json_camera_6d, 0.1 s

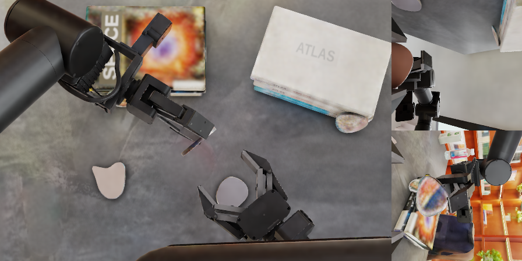R 41 65 781, -63 -72 29, 78 -60 20, 84. L 9 3 769, 86 52 5, 13 -14 -98, 59. Camera 911, 0 -22 -98
{"right": {"position": [0.041, 0.065, 0.781], "rotation": [-0.030, -0.352, -0.936, 0.775, -0.599, 0.200], "gripper": 0.084}, "left": {"position": [0.009, 0.003, 0.769], "rotation": [0.500, -0.846, 0.186, 0.134, -0.136, -0.982], "gripper": 0.059}}

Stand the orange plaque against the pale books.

{"right": {"position": [0.028, 0.054, 0.784], "rotation": [-0.031, -0.343, -0.939, 0.765, -0.613, 0.199], "gripper": 0.084}, "left": {"position": [0.019, 0.013, 0.770], "rotation": [0.510, -0.840, 0.186, 0.130, -0.138, -0.982], "gripper": 0.047}}
